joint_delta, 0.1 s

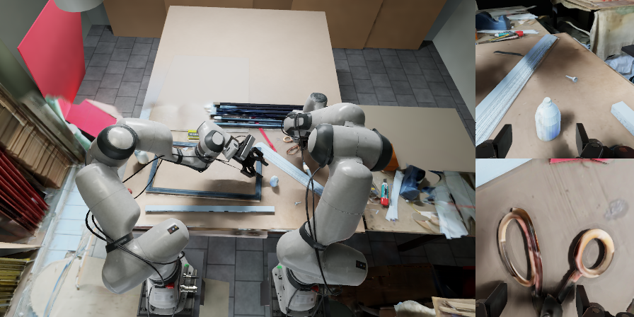R joints -14 39 7 -108 -8 146 -115, 627 -328 14, 0 1 -100, 93 38 0, 72. L joints 41 65 -62 -124 -11 146 113, 427 -129 82, -35 -81 -47, -92 39 1, 68. Camera -136 9 1169, 50 -1 -87, 2 -100 3

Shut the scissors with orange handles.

R504507496503495505505501 L500500500500500500500499
